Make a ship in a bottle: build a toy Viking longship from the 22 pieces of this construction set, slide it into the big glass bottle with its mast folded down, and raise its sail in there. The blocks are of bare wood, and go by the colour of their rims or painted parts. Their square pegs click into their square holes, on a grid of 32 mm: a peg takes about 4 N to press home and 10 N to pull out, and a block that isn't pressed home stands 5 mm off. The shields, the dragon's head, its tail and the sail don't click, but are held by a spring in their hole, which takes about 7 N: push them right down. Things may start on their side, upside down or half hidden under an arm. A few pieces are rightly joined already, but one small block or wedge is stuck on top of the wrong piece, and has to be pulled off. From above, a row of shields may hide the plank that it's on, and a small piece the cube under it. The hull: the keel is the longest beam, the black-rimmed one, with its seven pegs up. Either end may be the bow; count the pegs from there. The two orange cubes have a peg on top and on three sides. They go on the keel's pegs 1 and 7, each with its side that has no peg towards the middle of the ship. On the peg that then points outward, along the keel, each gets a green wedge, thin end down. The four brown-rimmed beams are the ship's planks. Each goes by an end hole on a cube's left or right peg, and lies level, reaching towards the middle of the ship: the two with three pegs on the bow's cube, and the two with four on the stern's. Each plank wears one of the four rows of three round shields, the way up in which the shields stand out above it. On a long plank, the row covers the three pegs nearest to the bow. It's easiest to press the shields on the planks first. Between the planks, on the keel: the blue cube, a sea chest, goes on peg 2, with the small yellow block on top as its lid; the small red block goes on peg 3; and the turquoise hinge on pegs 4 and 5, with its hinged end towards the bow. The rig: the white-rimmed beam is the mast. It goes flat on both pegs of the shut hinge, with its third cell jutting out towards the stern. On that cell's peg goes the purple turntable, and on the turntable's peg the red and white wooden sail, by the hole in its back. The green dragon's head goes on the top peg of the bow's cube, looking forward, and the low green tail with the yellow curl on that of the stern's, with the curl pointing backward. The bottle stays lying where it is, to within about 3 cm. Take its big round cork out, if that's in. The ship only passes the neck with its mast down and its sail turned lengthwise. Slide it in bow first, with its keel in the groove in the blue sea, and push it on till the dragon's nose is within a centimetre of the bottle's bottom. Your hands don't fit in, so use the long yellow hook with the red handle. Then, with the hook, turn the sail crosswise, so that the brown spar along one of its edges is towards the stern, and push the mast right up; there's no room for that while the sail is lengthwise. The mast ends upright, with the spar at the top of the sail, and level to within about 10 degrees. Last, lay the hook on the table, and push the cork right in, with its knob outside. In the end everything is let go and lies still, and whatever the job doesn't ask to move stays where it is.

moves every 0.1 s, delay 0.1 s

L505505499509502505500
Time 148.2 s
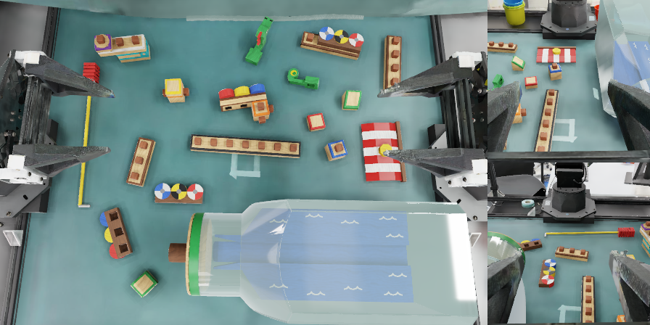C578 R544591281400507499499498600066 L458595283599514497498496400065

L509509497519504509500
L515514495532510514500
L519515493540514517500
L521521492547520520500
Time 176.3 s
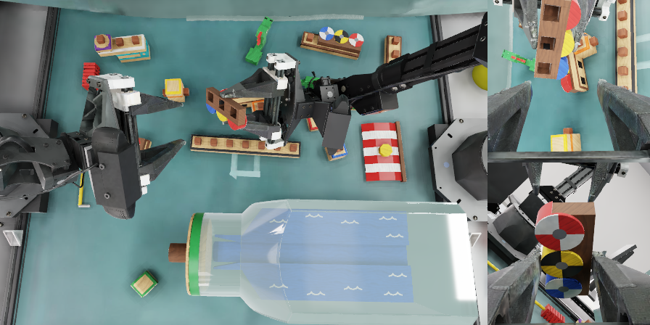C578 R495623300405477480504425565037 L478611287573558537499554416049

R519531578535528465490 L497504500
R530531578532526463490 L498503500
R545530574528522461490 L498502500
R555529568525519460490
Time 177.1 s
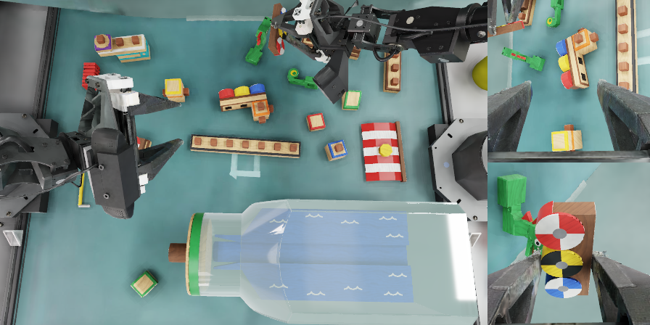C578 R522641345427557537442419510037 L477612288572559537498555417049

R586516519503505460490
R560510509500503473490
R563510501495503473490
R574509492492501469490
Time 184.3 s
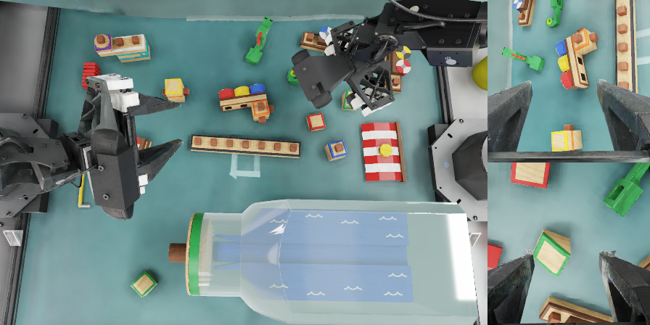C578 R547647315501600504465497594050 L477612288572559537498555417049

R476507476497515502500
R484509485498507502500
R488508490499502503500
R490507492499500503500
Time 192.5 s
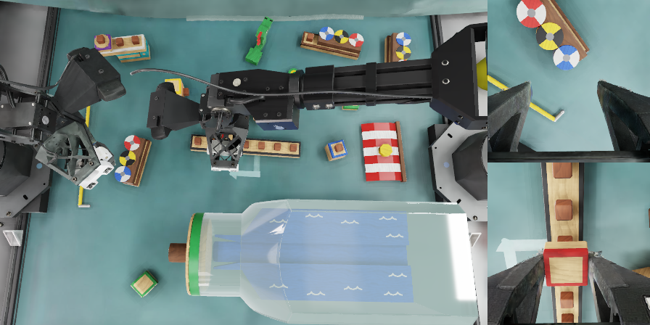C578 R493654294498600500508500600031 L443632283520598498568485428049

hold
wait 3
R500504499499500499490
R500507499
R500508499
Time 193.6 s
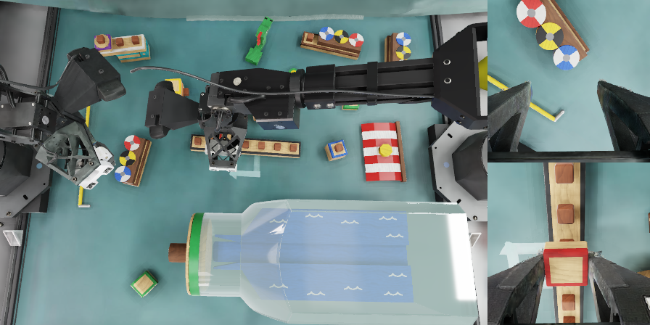C578 R492653294496600499508501600031 L443632283520598498568485428049

R504511500500500497490
R503510500
R504511500
R503509500
R503508500
R502505500
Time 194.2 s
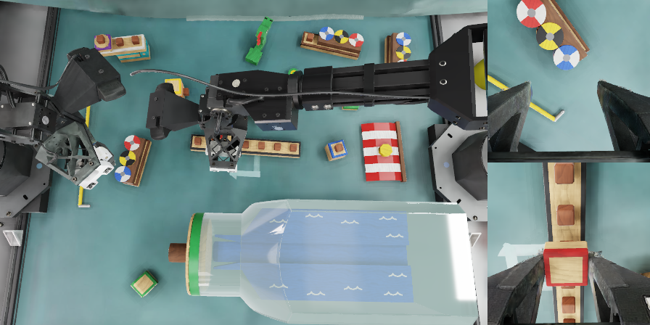C578 R492655294498600499508501600031 L443632283520598498568485428049

R501502500
hold
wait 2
R502502500
R503503500
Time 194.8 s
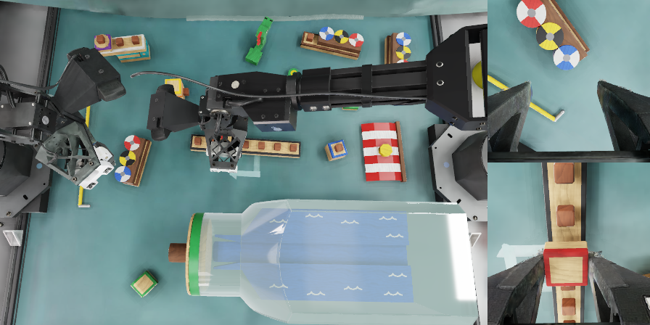C578 R493656294499600499508501600031 L443632283520598498568485428049

R502503500
hold
hold
hold
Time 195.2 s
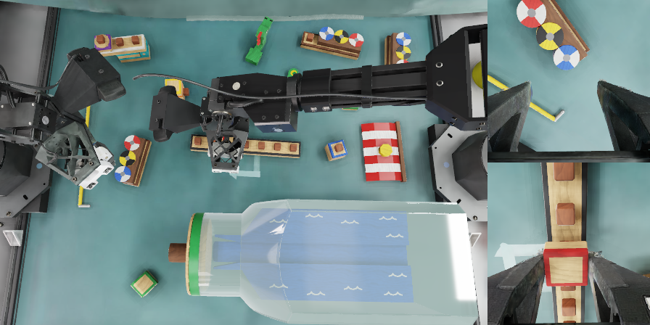C578 R493657293499600499508501600031 L443632283520598498568485428049

R499501500
R500503500
R499504500
R500507500
R501508501
R500508501500501499490
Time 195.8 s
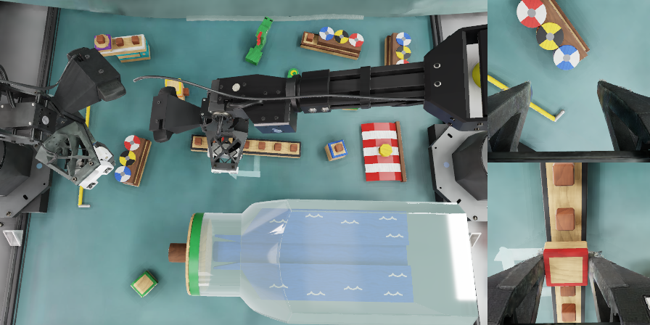C578 R493658294498600499508501600031 L443632283520598498568485428049

R501508501
R502509501500500498490
R503510501
R504511501500500497490
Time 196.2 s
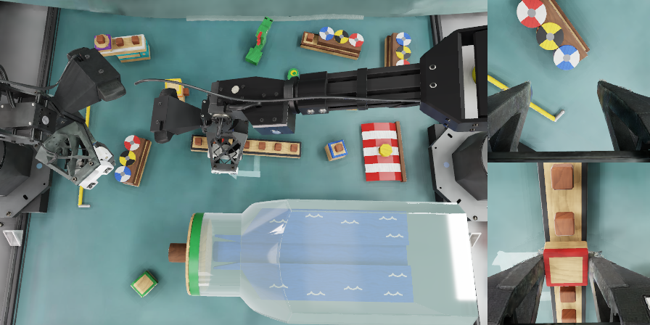C578 R493659293499600499509501600031 L443632283520598498568485428049

R505512501
R506515501500500496490
R507517501500500496490
R508519501500500496490
R500500500500500500490
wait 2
R501502500
R501500500
R501498500
R501498506
R501498513
R500498517
R500498520500499500490
R499499519
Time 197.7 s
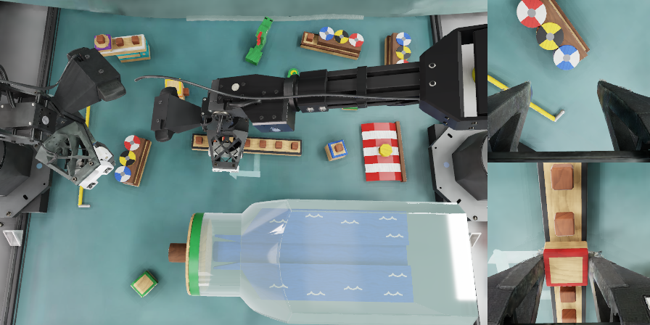C578 R494659296500600499508501600031 L443632283520598498568485428049

R498498515
R498499510
R498499507
R498499506
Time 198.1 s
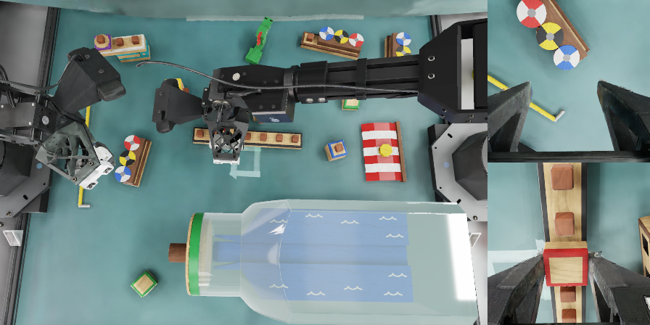C578 R494659298500600499508501600031 L443632283520598498568485428049

R498498507
R498499506
R499499505
R499498504
R499499501
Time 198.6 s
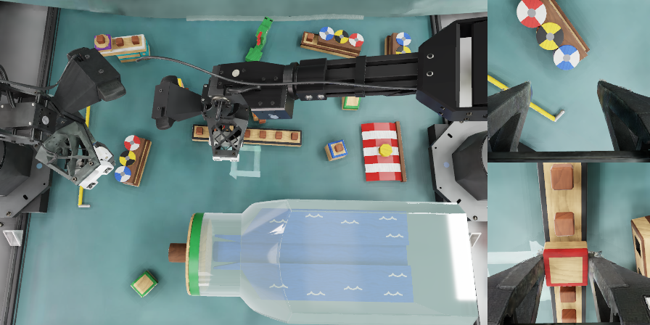C578 R493659299500600499508501600031 L443632283520598498568485428049

hold
R499499498
R499498499
R499499499
R500500499
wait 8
R500500499500500500515
R500499499500500500515
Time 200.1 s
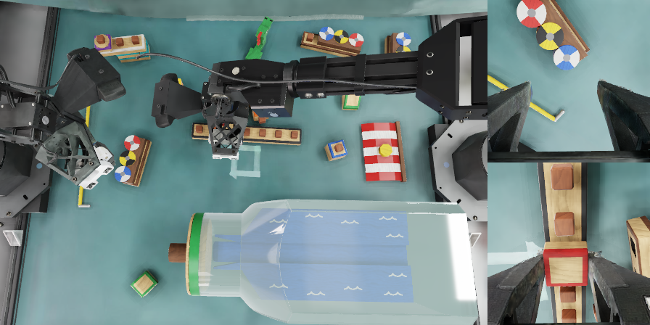C578 R493659300499600499508501600032 L443632283520598498568485428049

R500500500500500500512
hold
hold
hold
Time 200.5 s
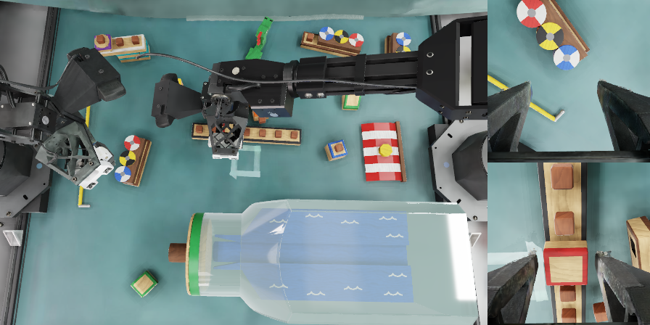C578 R493659300499600499508501600044 L443632283520598498568485428049

hold
R500488499
R500476499
R503461503500512501500
R506449507500524502500
R512454512500541502491
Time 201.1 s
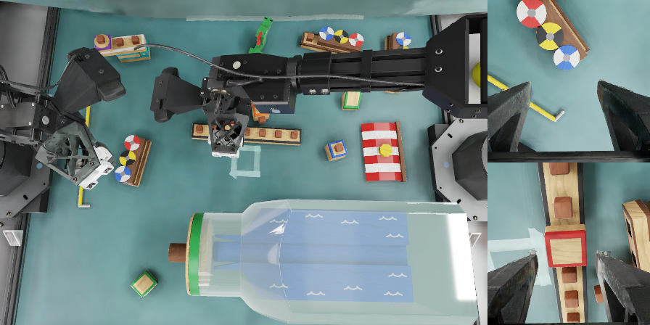C578 R495653300501600499516501599044 L443632283520598498568485428049

R517463518500552502491
R522473522499558501491
R525478522499558501500
R524482517499552501500
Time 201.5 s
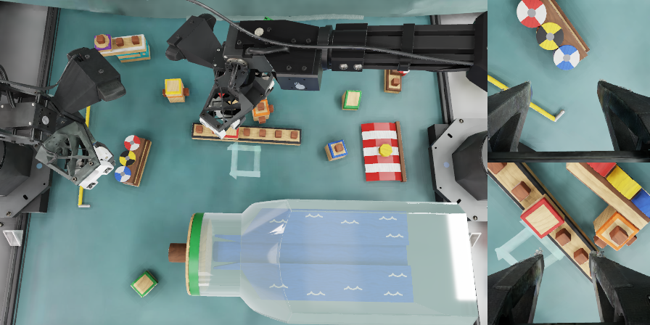C578 R500642305499600499572501569033 L443632283520598498568485428049

R522484514499545500500
R517496510499532500500
R513506508499523500500
R509514508500513499500
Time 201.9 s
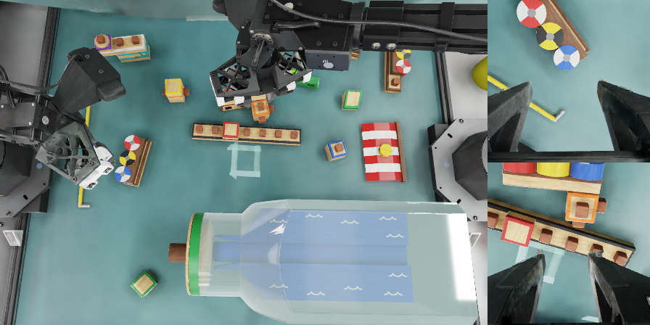C578 R506639310498600499597502525032 L443632283520598498568485428049

R507515509501507499500
R506517510501504498500
R507519510501503497500
R506516508500502497500
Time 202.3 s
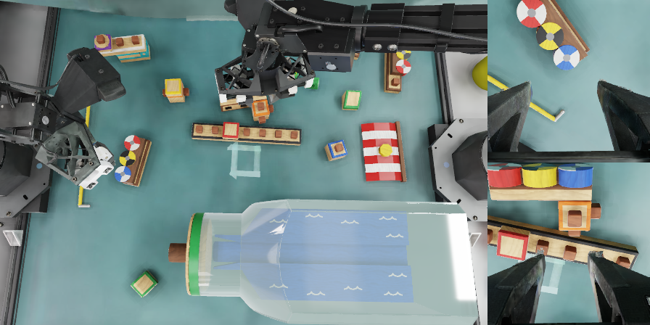C578 R508642311497600500598503517032 L443632283520598498568485428049

R506513506500502497500
R505509505
R505509503
R506509504
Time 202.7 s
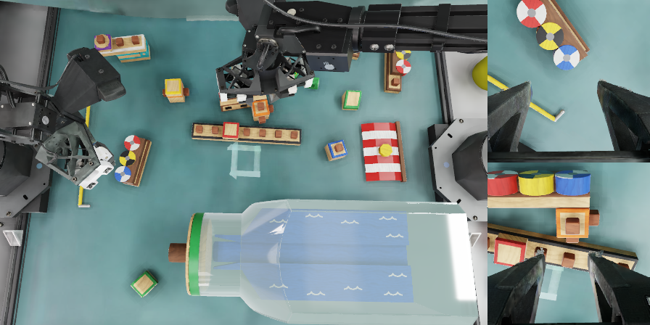C578 R508643312498600500599502517032 L443632283520598498568485428049

R505508504
R504506503
R503504502
R502502501
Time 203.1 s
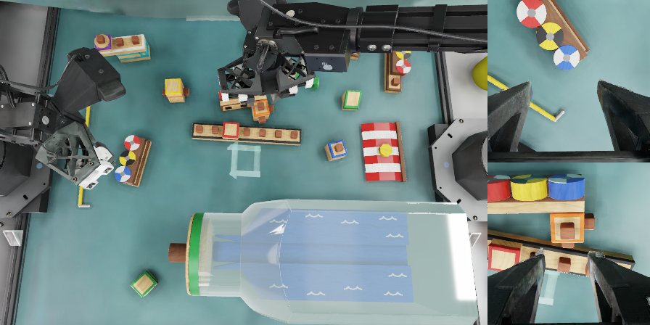C578 R509645313500600500599500516032 L443632283520598498568485428049

hold
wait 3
R499514501
R498528502501500501500
R498529502
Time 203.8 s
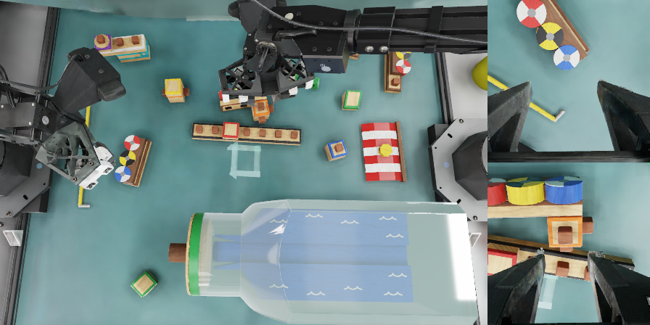C578 R509648313500600500599500516032 L443632283520598498568485428049

R499524501
R500514501
R499506501
hold
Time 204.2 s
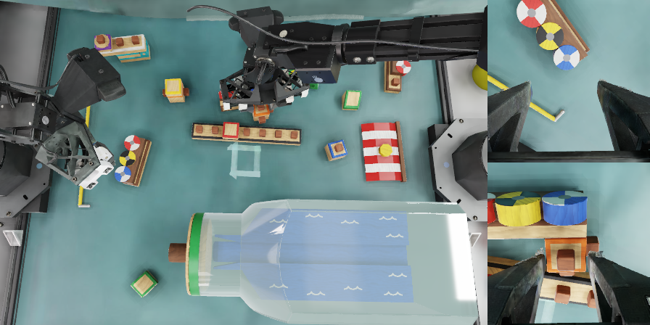C578 R509656313499600501599501516032 L443632283520598498568485428049

hold
hold
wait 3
R500500500500500500469
R500500499500500500469
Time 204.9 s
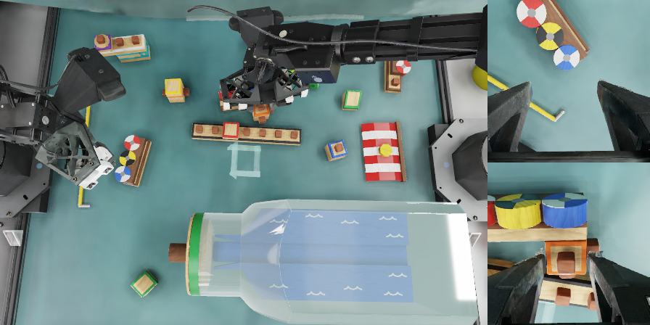C578 R509656313499600501599501516019 L443632283520598498568485428049

R500500500500500500482
R500500499500499500489
R500500499500500500489
R500500500500500500489
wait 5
R500487500 L493489501
R499475500 L485479501
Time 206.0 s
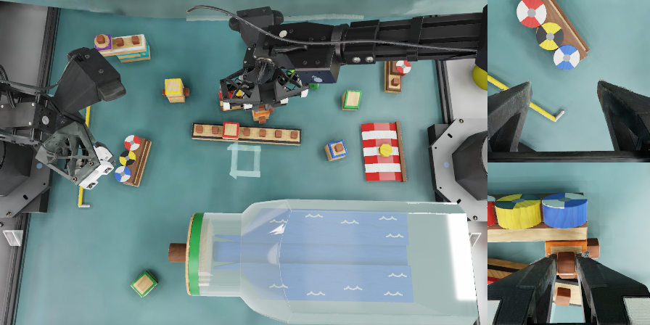C578 R509656313500600501599500516013 L442632283519598498568486428049

R491463500500485501490 L475466500
R481453500501470503490 L471458500499499498500
R472459499501455504490 L471461501
R467467497501446504490 L473467500
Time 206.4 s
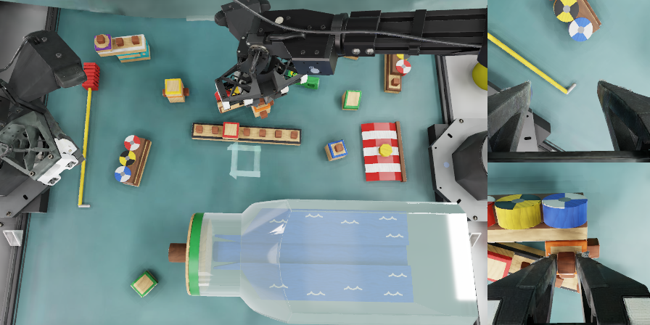C578 R507648314502600500592498539013 L433622283519598498568485428049

R466477494501441503490 L484480501
R468484493501440502490 L494489501
R469485491501440502490 L500495501
R470484491501441502490 L501497501
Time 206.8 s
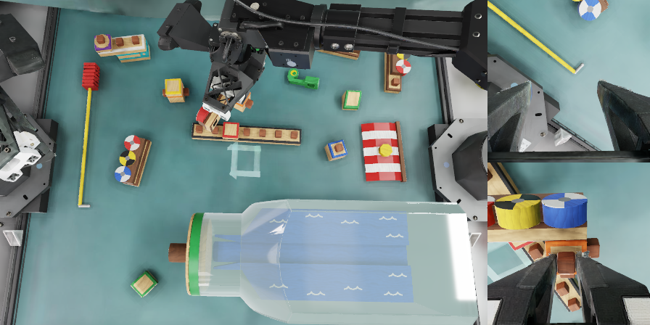C578 R496641312499600500541500591013 L427616283519598498568485428049

R471484489501441502490 L503497501
R472484489501441502490 L503497501
R474484489501440502490 L502498501
R475484488501440502490
